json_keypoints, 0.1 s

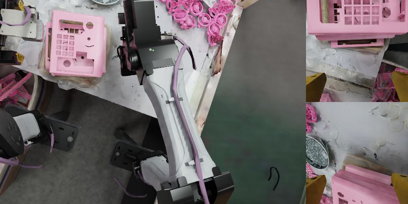R 298 19 120, 28 15 -95, -85 -42 -32, 94. L 212 264 117, 9 -37 -92, -95 -31 3, 94. Camera 121 59 764, 8 -23 -97, 33 -91 25
{"right": {"points": [264.3, 1.4, 234.2, 346.6, 42.9, 138.6, 250.3, -5.3, 102.3]}, "left": {"points": [200.9, 308.2, 227.7, 157.9, 245.6, 118.6, 266.5, 281.5, 115.1]}}

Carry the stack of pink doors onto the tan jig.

{"right": {"points": [262.4, 1.1, 235.7, 345.3, 42.2, 140.3, 248.7, -6.3, 103.7]}, "left": {"points": [201.1, 310.1, 229.1, 158.4, 251.8, 117.6, 267.2, 287.1, 116.1]}}
